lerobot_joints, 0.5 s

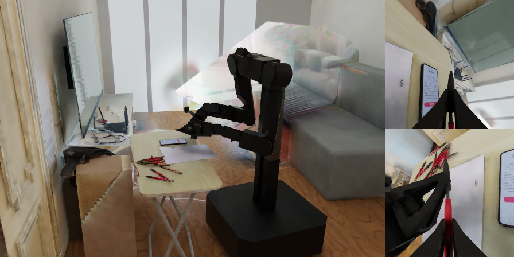R joints 12 3 6 -120 -40 -11 53, 347 -106 103, 71 49 -50, 9 -77 -64, 9. L joints 8 -3 -39 97 70 17 -16, 411 -93 111, 68 -71 -18, -20 -42 89, 9. Camera 988 1685 803, -32 -88 -34, -94 34 0
{"right_j1.pos": 12.4, "right_j2.pos": 2.7, "right_j3.pos": 5.8, "right_j4.pos": -120.0, "right_j5.pos": -39.7, "right_j6.pos": -11.2, "right_j7.pos": 53.4, "right_grip.pos": 9, "left_j1.pos": 8.2, "left_j2.pos": -3.4, "left_j3.pos": -38.5, "left_j4.pos": 97.1, "left_j5.pos": 69.9, "left_j6.pos": 16.6, "left_j7.pos": -16.1, "left_grip.pos": 9}

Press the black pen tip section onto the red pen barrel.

{"right_j1.pos": 12.3, "right_j2.pos": 2.7, "right_j3.pos": 5.7, "right_j4.pos": -120.3, "right_j5.pos": -39.6, "right_j6.pos": -11.5, "right_j7.pos": 53.9, "right_grip.pos": 0, "left_j1.pos": 7.6, "left_j2.pos": -3.3, "left_j3.pos": -38.4, "left_j4.pos": 98.2, "left_j5.pos": 70.4, "left_j6.pos": 18.8, "left_j7.pos": -17.0, "left_grip.pos": 0}
